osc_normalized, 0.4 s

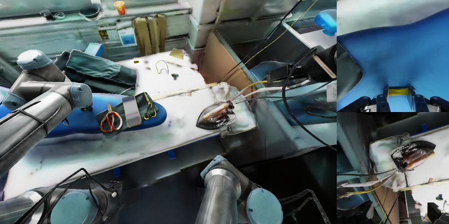R 373 -372 402, 45 0 -89, 0 100 0, 87. L 419 417 145, 0 0 -100, 15 99 0, 35. Camera 73 -1 751, 47 0 -88, -1 -100 -1

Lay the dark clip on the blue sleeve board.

[0.000, 0.000, 0.000, 0.000, 0.000, 0.000, -1.00, -0.004, 0.000, 0.028, 0.000, 0.000, 0.000, 1.00]
